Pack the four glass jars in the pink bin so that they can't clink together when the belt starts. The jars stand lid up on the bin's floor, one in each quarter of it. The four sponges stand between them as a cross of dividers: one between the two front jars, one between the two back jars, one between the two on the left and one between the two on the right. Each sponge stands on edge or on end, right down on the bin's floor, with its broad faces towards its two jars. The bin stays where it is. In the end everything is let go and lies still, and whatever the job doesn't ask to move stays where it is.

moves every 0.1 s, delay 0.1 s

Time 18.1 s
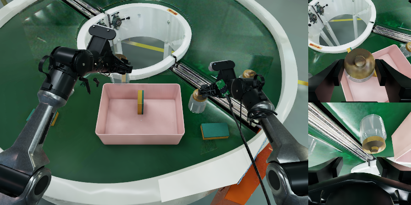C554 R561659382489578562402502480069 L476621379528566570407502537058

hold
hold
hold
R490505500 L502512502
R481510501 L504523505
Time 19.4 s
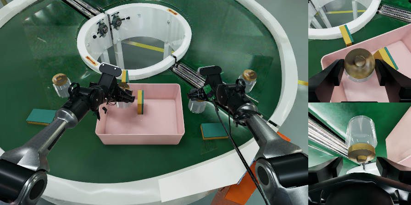C554 R552667384488577562402501480069 L475657379527567569407502536058

R497507498499499500495 L503526502
R497506497499499500495 L502520501
R497506497499499499492 L502514501
R498506497498500499492 L502509500
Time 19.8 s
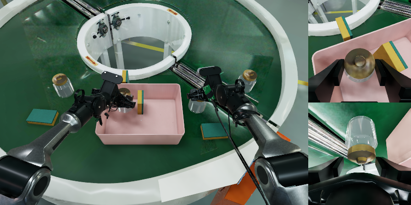C554 R552668384488577562402501480063 L476665379528566570407502536058

R498505498499500500492 L502507500
R499504498499500500492 L502506500
R499493501501500500492 L502507500
R498483503502500500495 L502507500
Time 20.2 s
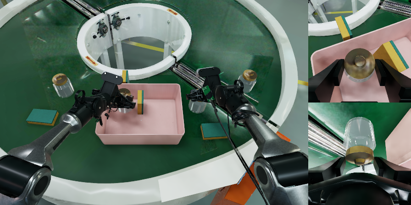C554 R551669384488577562402501479057 L476665380528566570407502536058

R498473503502500501495 L502506500499500501514
R498464503502500501506 L502504499499500500514
R499449503503500501500 L501502499499500500509
R499438503504500501500 L501503498
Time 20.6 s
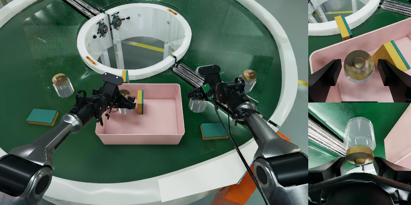C554 R551664384487579560402501479057 L476666380528566570407501536070

R500430501505500501500 L500495496
R502426500505501501500 L500487495
R500430498505500501500 L498468491
R498436496505500501500 L496450488
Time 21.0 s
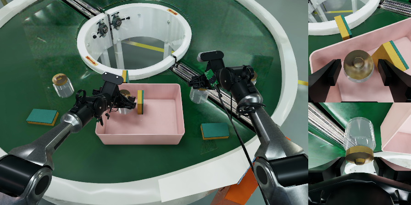C554 R550650385487578561402500478057 L476664379528567569407502536070

R489451495505497501500 L494435485500501500500
R481463495504495501500 L492430483500502501500
R465475494503491500500 L483449485499504508500
R453481493503489500500 L473469487499505516500
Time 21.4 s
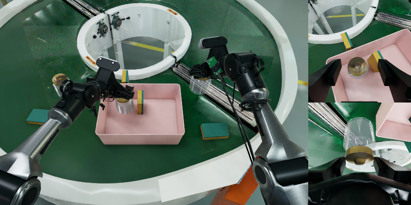C554 R545637384484577562403501474057 L476641376530565570408501538070

R443485492503486501500 L458498491497508529500
R438487491504484501500 L445518495496511538500
R440488491504484502500 L435531497494514545500
R443488490504485502500 L430538498491515548500
